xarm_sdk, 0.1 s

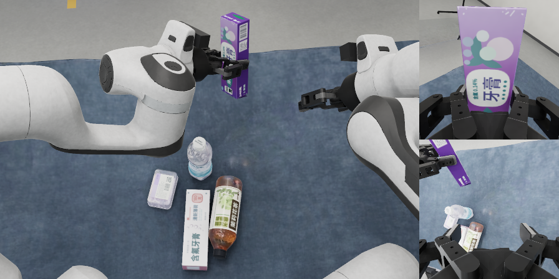R 369 -278 348, 34 34 -88, 9 -94 -33, 85. L 544 -129 290, 37 -78 -50, -75 -57 33, 51. Camera -117 4 1195, 46 -5 -89, -12 -99 0
right.set_servo_cartesian([369.3, -277.7, 348.0, -159.5, -20.5, -2.2])
right.set_gripper_position(849)
left.set_servo_cartesian([544.1, -128.7, 290.3, 146.6, -53.2, -25.0])
left.set_gripper_position(510)

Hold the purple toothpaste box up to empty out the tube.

right.set_servo_cartesian([377.3, -282.6, 356.2, -155.5, -23.3, 10.3])
left.set_servo_cartesian([541.0, -134.1, 292.0, 144.7, -50.2, -24.1])
left.set_gripper_position(509)
